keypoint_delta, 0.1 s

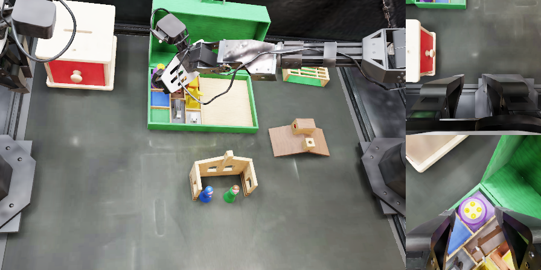R 29 655 522, -51 79 34, 57 1 82, 50. L -196 494 349, 37 93 4, 10 1 -100, 25. Camera 700, 17 86 48, 98 -19 0

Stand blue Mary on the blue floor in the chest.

R510481492502500503497499496 L500500500499500505500500496
